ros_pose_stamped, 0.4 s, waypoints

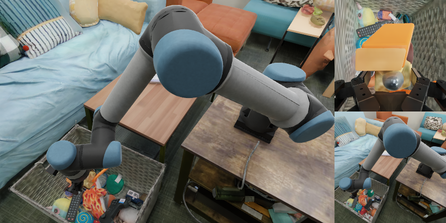R 462 498 -63, 14 -18 -97, 20 -96 21, 68. Camera 37 680 725, 33 -62 -71, -84 -54 7
pose: {position: {x: 0.4619, y: 0.4976, z: -0.0630}, orientation: {x: 0.987, y: 0.108, z: 0.059, w: 0.099}}
gripper: {position: 0.0683}

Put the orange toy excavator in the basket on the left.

pose: {position: {x: 0.4585, y: 0.5057, z: -0.2423}, orientation: {x: 0.985, y: 0.120, z: 0.063, w: 0.103}}
gripper: {position: 0.0289}
